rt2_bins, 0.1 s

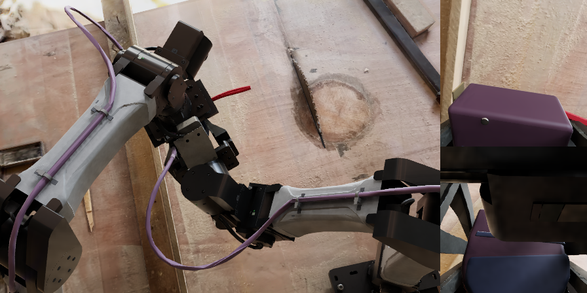R 305 3 152, 94 18 -30, 25 -94 22, 67. L 331 9 159, 17 -15 -97, 26 -95 19, 70. Camera -33 20 895, 38 -8 -92, -21 -98 0

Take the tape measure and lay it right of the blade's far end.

0 128 128 128 128 128 128 178 128 129 128 129 128 128 171
